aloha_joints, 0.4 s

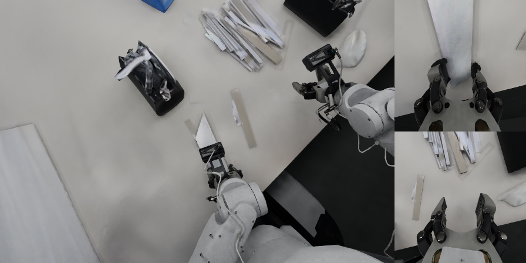R joints -136 -56 121 -133 -45 20 49, 272 -436 115, 59 -16 -79, -26 -97 0, 73. L joints 63 -87 -18 -95 78 48 -85, 242 -69 14, 23 -9 -97, -41 -91 -1, 51. Camera 350 -67 853, 5 -5 -100, -70 -71 0
[1.102, -1.517, -0.315, -1.651, 1.365, 0.835, -1.479, 0.43, -2.370, -0.970, 2.120, -2.318, -0.786, 0.343, 0.854, 0.61]

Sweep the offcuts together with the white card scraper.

[1.131, -1.639, -0.311, -1.549, 1.399, 0.793, -1.474, 0.41, -2.370, -0.970, 2.120, -2.318, -0.786, 0.343, 0.854, 0.60]
